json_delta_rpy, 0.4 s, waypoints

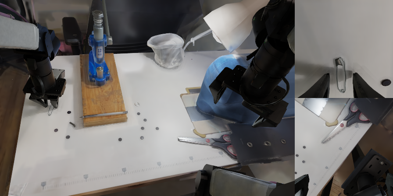R 136 -306 227, 8 -11 -99, -81 -58 1, 89. L 391 125 18, -1 1 -100, -24 -97 0, 26. Camera -78 7 563, 62 -27 -74, -25 -96 14

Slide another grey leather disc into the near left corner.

{"right": {"position": {"x": 0.1, "y": 0.0, "z": 0.0}, "grip": 1.00}, "left": {"position": {"x": -8.4, "y": -2.9, "z": 18.8}, "rotation": {"roll": -0.8, "pitch": -3.0, "yaw": -0.8}, "grip": 0.30}}
